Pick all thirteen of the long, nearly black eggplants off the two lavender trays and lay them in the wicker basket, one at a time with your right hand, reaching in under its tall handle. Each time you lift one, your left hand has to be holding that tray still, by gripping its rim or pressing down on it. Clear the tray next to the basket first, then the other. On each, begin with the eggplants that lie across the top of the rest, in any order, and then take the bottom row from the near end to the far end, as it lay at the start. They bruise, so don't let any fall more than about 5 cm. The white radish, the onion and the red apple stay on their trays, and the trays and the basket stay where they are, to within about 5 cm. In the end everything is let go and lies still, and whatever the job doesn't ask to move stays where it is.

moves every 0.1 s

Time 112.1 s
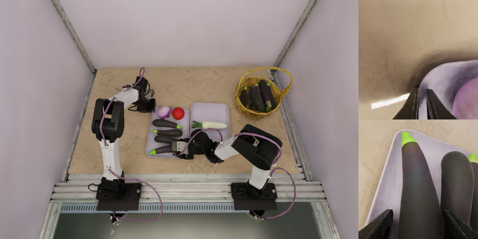C560 R489735341417553518500467594050 L460738399530594518595471493011

R501503503 L494514491496500505490
R502504503 L494514491496500505490
R502504503 L494514491496500505490
R502504503 L494514491496500505490
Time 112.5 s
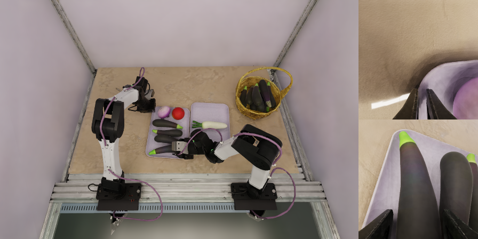C560 R489735342418553520501466594050 L460738399530594518595471493011

R502504502 L494514491496500505490
R502504500 L494514491496500505490
R502503499 L494514491496500505490
R501503499 L494514491496500505490
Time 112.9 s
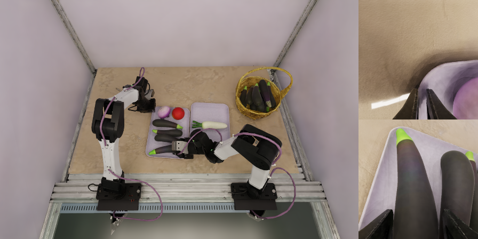C560 R489735342418554521502466594050 L460738399530594518595471493011

R501502498 L494514491496500505490
R501502498 L495514491496500505490
R501502499 L494514491496500505490
R501502499 L494514491496500505490
R501502498 L494514491496500505490
R501502499 L494514491496500505490
R501502499 L494514491496500505490
R501501499 L494514491496500505490
R501501498 L494514491496500505490
R500500499500499500460 L494514491496500505490
R499498500500499501460 L494514491496500505490
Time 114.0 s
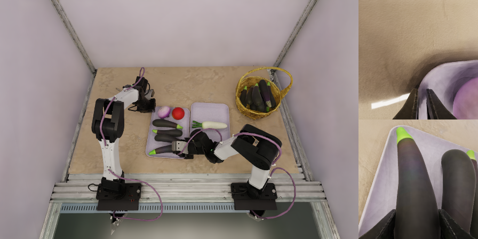C560 R489735342419554521502466594038 L460738399530594518595471493011

R502490499499500500462 L494514491496500505490
R506483497498501499464 L494514491496500505490
R512474496496505498464 L494514491496500505490
R517466496495508498464 L494514491496500505490
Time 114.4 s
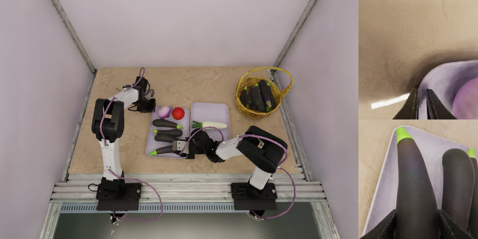C560 R491732341420557520502469595037 L460738399530594518595471493011

R510459500499507503490 L494514491496500505490
R503458503503505508490 L494514491496500505490
R499473504503503507490 L494514491496500505490
R499484503502502505490 L494514491496500505490
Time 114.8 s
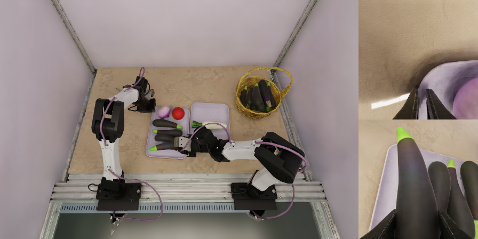C560 R492723341419554524506468595037 L460738399530594518595471493011

R499489503502502504490 L494514491496500505490
R499489503502502503490 L494514491496500505490
R499489503502502503490 L494514491496500505490
R499489503502502503490 L494514491496500505490
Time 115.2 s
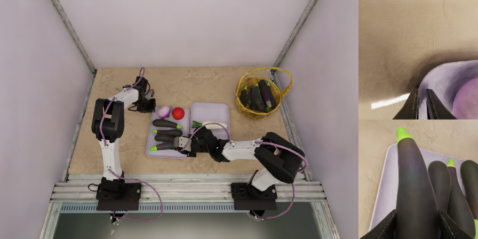C560 R492723341419554524507468595037 L460738399530594518595471493011

R499488503502502504490 L494514491496500505490
R499490502502501503490 L494514491496500505490
R499494501 L494514491496500505490
R499497501 L494514491496500505490
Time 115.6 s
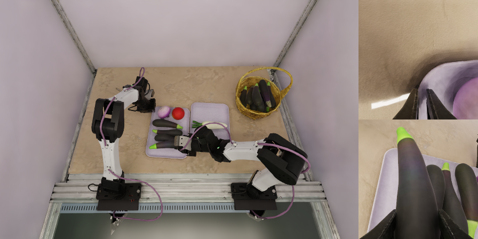C560 R492721342418552526509467594037 L460738399530594518595471493011

L494514491496500505490
L494514491496500505490
L494514491496500505490
L494514491496500505490
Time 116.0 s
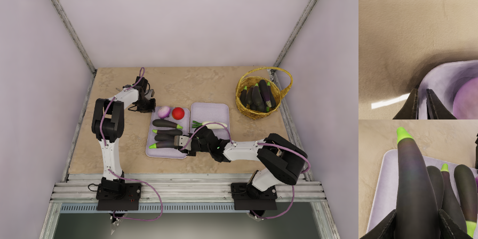C560 R492720342418551526509467594037 L460738399530594518595471493011

L494514491496500505490
L494514491496500505490
L494514491496500505490
L494514491496500505490
R518502505496511498490 L494514491496500505490
R536503510492521495490 L494514491496500505490
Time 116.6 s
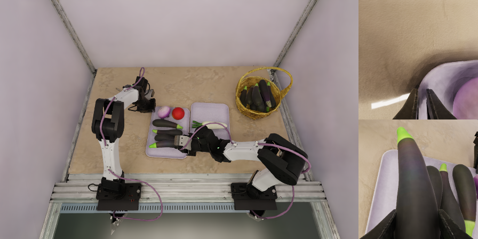C560 R493719343419551528512467594037 L460738399530594518595471493011

R563500517488538494490 L494514491496500505490
R583500523485551493490 L494514491496500505490
R592494526485557495490 L494514491496500505490
R594491527485559496490 L494514491496500505490
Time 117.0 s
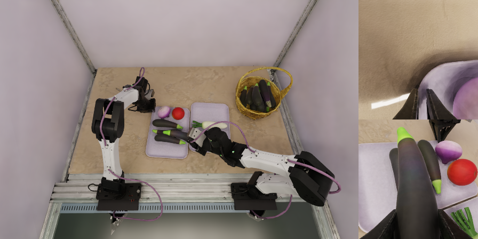C560 R511711348434552554549475583037 L460738399530594518595471493011

R594492524486557498490 L494514491496500505490
R594494520486555499490 L494514491496500505490
R591490520487554501490 L494514491496500505490
R587483521489553503490 L494514491496500505490
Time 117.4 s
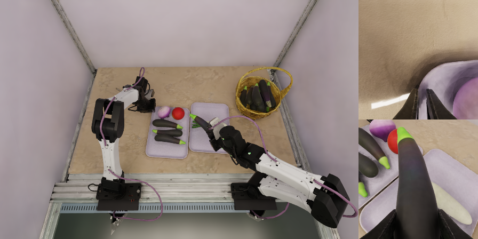C560 R535705354465556575585486551037 L460738399530594518595471493011

R583482524491552505490 L494514491496500505490
R581485525491551506490 L494514491496500505490
R578484532493549510490 L494514491496500505490
R573480539496546513490 L494514491496500505490
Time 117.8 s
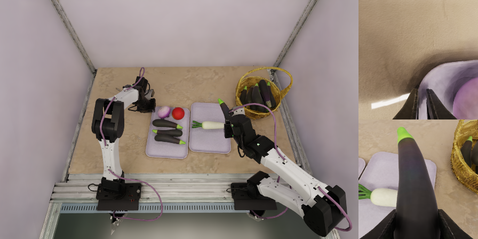C560 R558698364498559581600497505037 L460738399530594518595471493011

R565479553500540515490 L494514491496500505490
R557479564504534516490 L494514491496500505490
R544490576505523515490 L494514491496500505490
R533497585508514515490 L494514491496500505490
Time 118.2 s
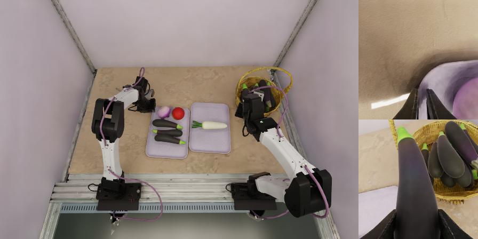C560 R576695383519560578594510469037 L460738399530594518595471493011

R524508586507506513490 L494514491496500505490
R520515584507502511490 L494514491496500505490
R517522568504500508490 L494514491496500505490
R515528553502500506490 L494514491496500505490
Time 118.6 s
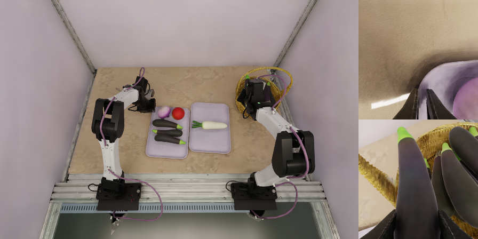C560 R583705405517562577591519464037 L460738399530594518595471493011

R512533529499501502490 L494514491496500505490
R510536513497502500490 L494514491496500505490
R508527504497502499490 L494514491496500505490
R508522498497502499490 L494514491496500505490
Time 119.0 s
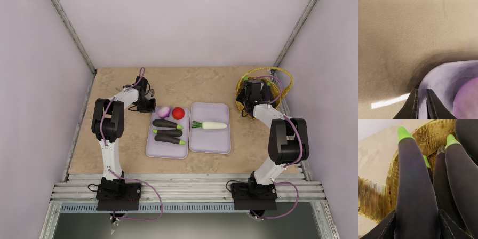C560 R584713409517564575591520463037 L460738399530594518595471493011

R508518496496502499490 L494514491496500505490
R508515496496502499490 L494514491496500505490
R508513497496502499490 L494514491496500505490
R508513497496502499490 L494514491496500505490
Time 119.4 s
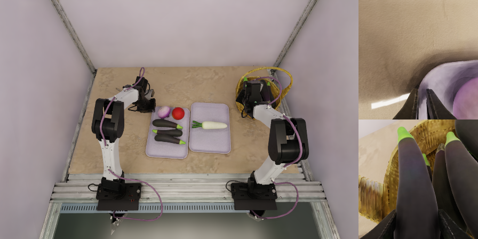C560 R585715409517564575591520463037 L460738399530594518595471493011

R507513497496502499490 L494514491496500505490
R507511497497502499490 L494514491496500505490
R505507497 L494514491496500505490
R504503497 L494514491496500505490
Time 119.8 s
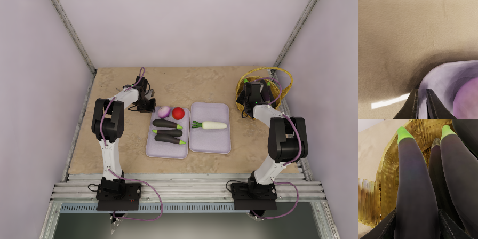C560 R586717409517565574590519462037 L460738399530594518595471493011

R503502498 L494514491496500505490
R502502498 L494514491496500505490
R502501499 L494514491496500505490
R501501499 L494514491496500505490
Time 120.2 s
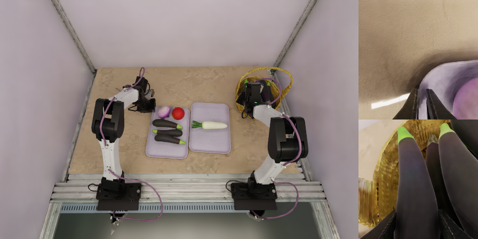C560 R586718409518566573590519461037 L460738399530594518595471493011

L494514491496500505490
L494514491496500505490
L494514491496500505490
L494514491496500505490
R500500500500500500514 L494514491496500505490
R500500500500500500513 L494514491496500505490
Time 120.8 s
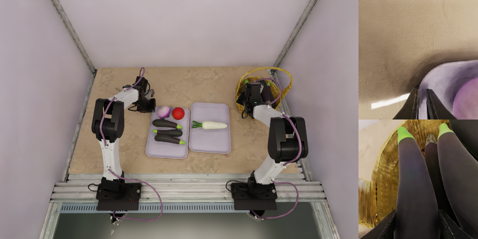C560 R586718408519565573590518461043 L460738399530594518595471493011

R500488495498499500512 L494514491496500505490
R500478489496498499500 L494514491496500505490
R495468481495495499500 L494514491496500505490
R490458476496492498500 L494514491496500505490
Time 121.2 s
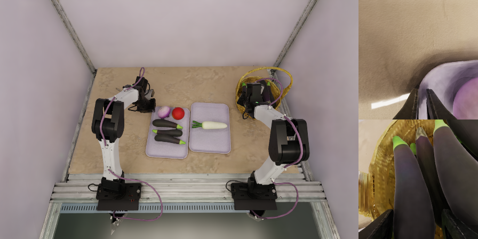C560 R587716404519569570590516460049 L460738399530594518595471493011

R470452474503480495500 L494514491496500505490
R451453473509468492500 L494514491496500505490
R432467464510458491500 L494514491496500505490
R418484456508452489500 L494514491496500505490
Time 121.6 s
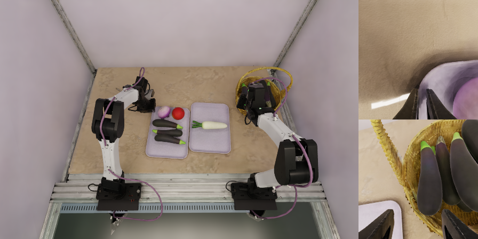C560 R576705394506564577598511483049 L460738399530594518595471493011

R414493456508450490500 L494514491496500505490
R414495457510450491500 L494514491496500505490
R414497459511451492500 L494514491496500505490
R414499459512451493500 L494514491496500505490
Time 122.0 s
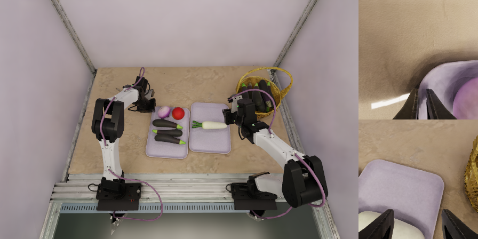C560 R553708380477561576596501528049 L460738399530594518595471493011

R413504459511451494500 L494514491496500505490
R415508458511452495500 L494514491496500505490
R414506458513452497500 L494514491496500505490
R414504457514451499500 L494514491496500505490
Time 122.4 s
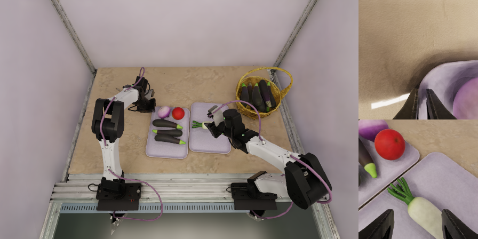C560 R533712369453559565578493563049 L460738399530594518595471493011

R412501458515451501500 L494514491496500505490
R410495457517450503500 L494514491496500505490
R417498461515456504500 L494514491496500505490
R425499465513461504500 L494514491496500505490
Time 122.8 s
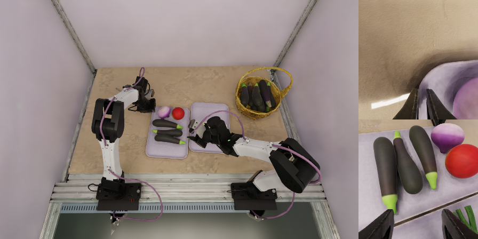C560 R508721355429558541539484591049 L460738399530594518595471493011

R448503478507475503500 L494514491496500505490
R465505489502486502500 L494514491496500505490
R478497496501493503500 L494514491496500505490
R483491498501495504500 L494514491496500505490
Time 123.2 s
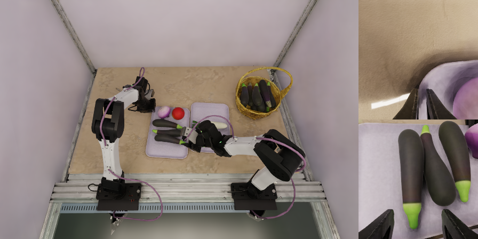C560 R501728351427561532528484595049 L460738399530594518595471493011

R483484499503495505500 L494514491496500505490
R483482500503495506500 L494514491496500505490
R483482499503495505500 L494514491496500505490
R484483499503495505500 L494514491496500505490
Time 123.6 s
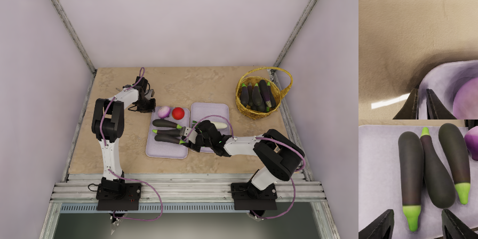C560 R501727351427560532528484595049 L460738399530594518595471493011

R486485499502495505500 L494514491496500505490
R491491498501496503500 L494514491496500505490
R496496497 L494514491496500505490
R498499498 L494514491496500505490
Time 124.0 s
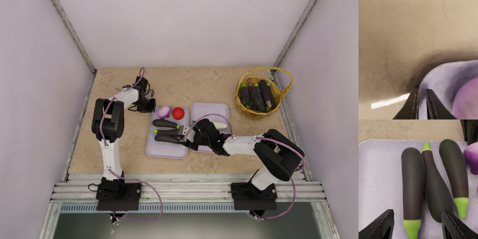C560 R497723351423556530525483595049 L460738399530594518595471493011

L494514491496500505490
L494514491496500505490
L494514491496500505490
L494514491496500505490
L494514491496500505490
L494514491496500505490
R501502500 L494514491496500505490
R501502500 L494514491496500505490
R501502500 L494514491496500505490
R493504505501503502500 L494514491496500505490
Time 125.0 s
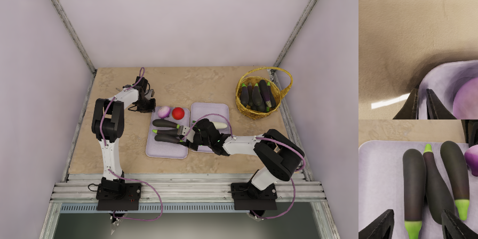C560 R497723351423556530524483595049 L460738399530594518595471493011

R485507511503506504500 L494514491496500505490
R478514514503506505500 L494514491496500505490
R475515516504506506500 L494514491496500505490
R478513516503504505500 L494514491496500505490
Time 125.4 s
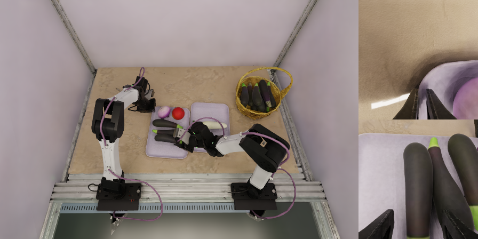C560 R491731352423557530525482595049 L460738399530594518595471493011

R482511513502503504500 L494514491496500505490
R489509509501503503500 L494514491496500505490
R493510505499503501500 L494514491496500505490
R497507503499503501500 L494514491496500505490
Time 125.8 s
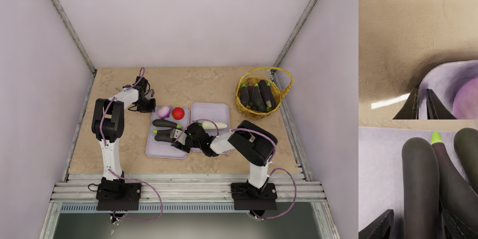C560 R488736353424557530524483595049 L460738399530594518595471493011

R498502504500503501500 L494514491496500505490
R499497505500503502500 L494514491496500505490
R499496505501503502500 L494514491496500505490
R499496505501503502500 L494514491496500505490
R499497505500503502500 L494514491496500505490
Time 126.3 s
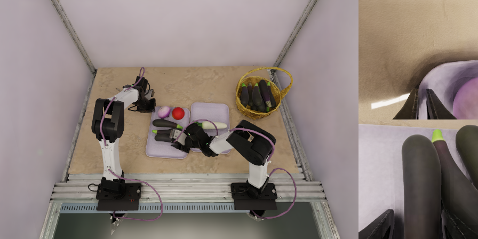C560 R488737353424558530524483595049 L460738399530594518595471493011

R499497504500502502500 L494514491496500505490
R499498503 L494514491496500505490
R500499502 L494514491496500505490
L494514491496500505490
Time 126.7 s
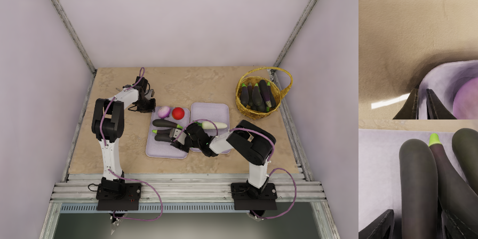C560 R487736354423556531526483595049 L460738399530594518595471493011

L494514491496500505490
L494514491496500505490
L494514491496500505490
L494514491496500505490
R500499501501500500460 L494514491496500505490
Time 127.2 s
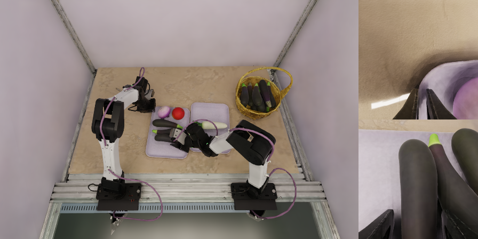C560 R487736354423556531527483595041 L460738399530594518595471493011

R499497501501500501460 L494514491496500505490
R502490500500501500467 L494514491496500505490
R506483498499501499471 L494514491496500505490
R511473496499503498471 L494514491496500505490
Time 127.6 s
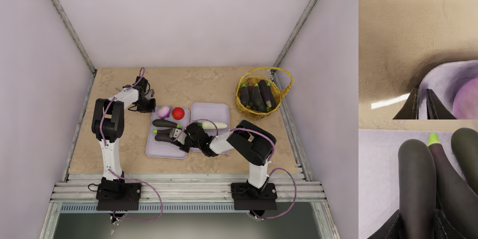C560 R487736354424557531527483595030 L460738399530594518595471493011

R516464495499504498471 L494514491496500505490
R510458498502503502490 L494514491496500505490
R505463500504502505490 L494514491496500505490
R504481498502501503490 L494514491496500505490
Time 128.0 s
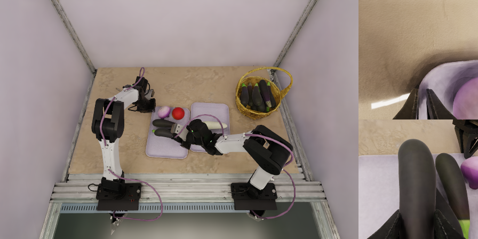C560 R489723355422552535530481594030 L460738399530594518595471493011

R504493497 L494514491496500505490
R504496497 L494514491496500505490
R504496497 L494514491496500505490
R504496498 L494514491496500505490
R504497498 L494514491496500505490
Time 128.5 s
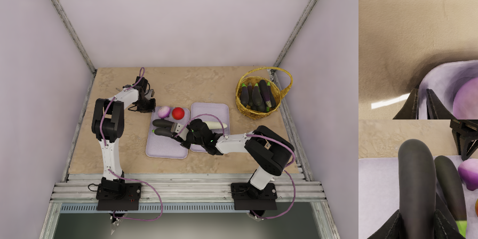C560 R489721355422551536531481593029 L460738399530594518595471493011

R504499497 L494514491496500505490
R504503497 L494514491496500505490
R504506497 L494514491496500505490
R503505498 L494514491496500505490
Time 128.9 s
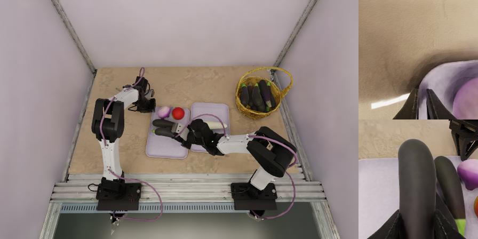C560 R489721354422551536531481593029 L460738399530594518595471493011

R501503499 L494514491496500505490
L494514491496500505490
L494514491496500505490
L494514491496500505490
R517499505495510499490 L494514491496500505490
R535498509491520499490 L494514491496500505490
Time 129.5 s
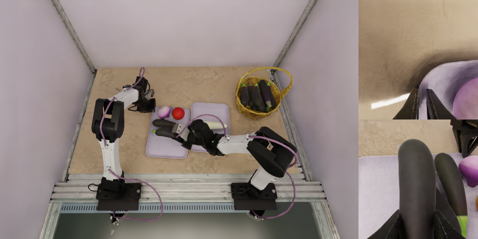C560 R491721354423553537533483593029 L460738399530594518595471493011

R561491515486533504490 L494514491496500505490
R578485521484544510490 L494514491496500505490
R588486523484549514490 L494514491496500505490
R589489521484550515490 L494514491496500505490
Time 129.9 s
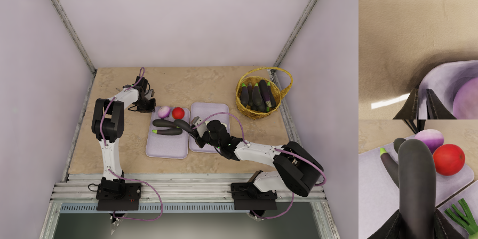C560 R514715358437551558567498574029 L460738399530594518595471493011

R588492520485548516490 L494514491496500505490
R588493520486548517490 L494514491496500505490
R586487523490546519490 L494514491496500505490
R584481525493545520490 L494514491496500505490
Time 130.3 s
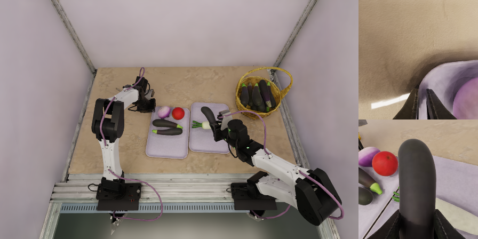C560 R537709365457548577590517540029 L460738399530594518595471493011

R581484529494544520490 L494514491496500505490
R579489532494542520490 L494514491496500505490
R573490540495538520490 L494514491496500505490
R569483548497535521490 L494514491496500505490
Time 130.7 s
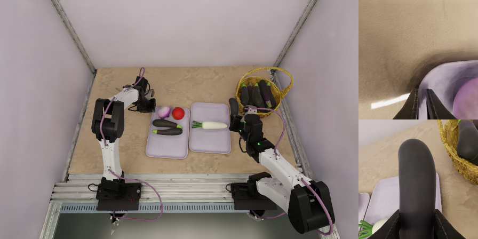C560 R566707375490548587592538491029 L460738399530594518595471493011

R557483561495527519490 L494514491496500505490
R546485570493519518490 L494514491496500505490
R532495576487509515490 L494514491496500505490
R523504575481502514490 L494514491496500505490
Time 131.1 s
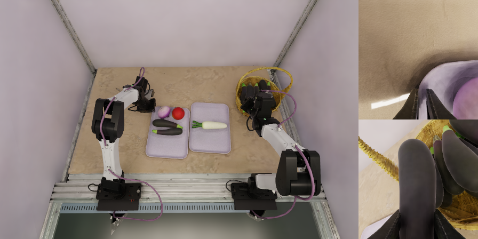C560 R583704396503556583580548465029 L460738399530594518595471493011

R516511566482498511490 L494514491496500505490
R513515556484497508490 L494514491496500505490
R508525536490498504490 L494514491496500505490
R506530525496499501490 L494514491496500505490
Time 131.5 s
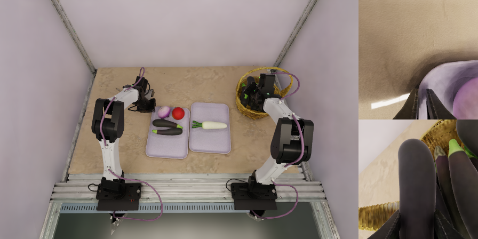C560 R587708413498566575577549458029 L460738399530594518595471493011

R504527511 L494514491496500505490
R504518508501500499490 L494514491496500505490
R503510505 L494514491496500505490
R503506505 L494514491496500505490
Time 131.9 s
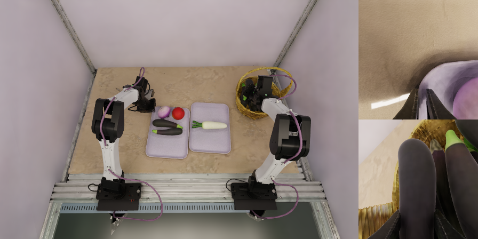C560 R588712414498567574576549458029 L460738399530594518595471493011

R503507505 L494514491496500505490
R502507504 L494514491496500505490
R502508504 L494514491496500505490
R502508503 L494514491496500505490
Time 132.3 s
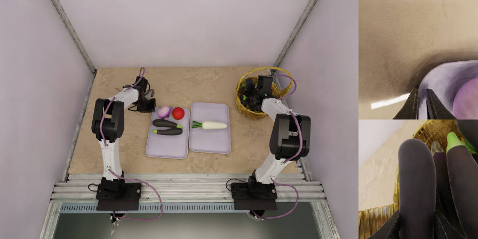C560 R588712415498566575577549458029 L460738399530594518595471493011

R502508503 L494514491496500505490
R502505502 L494514491496500505490
R502503501 L494514491496500505490
R501502500 L494514491496500505490
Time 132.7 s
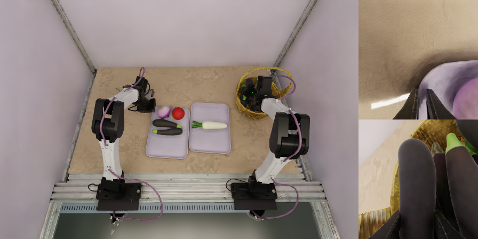C560 R588714416499566575576549458029 L460738399530594518595471493011

R500502499 L494514491496500505490
R500502499 L494514491496500505490
R500501499 L494514491496500505490
R500502499 L494514491496500505490
L494514491496500505490
L494514491496500505490
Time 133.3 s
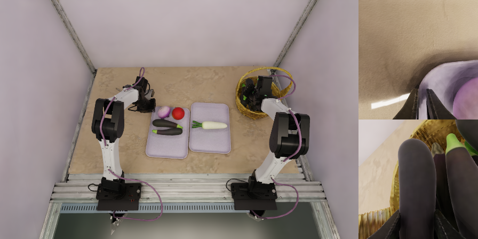C560 R588714416499566575577549459029 L460738399530594518595471493011

L494514491496500505490
L494514491496500505490
L494514491496500505490
R500497501501500500520 L494514491496500505490
R501492503503500499520 L494514491496500505490
R502485493502500499519 L494514491496500505490
R502478483501499500500 L494514491496500505490
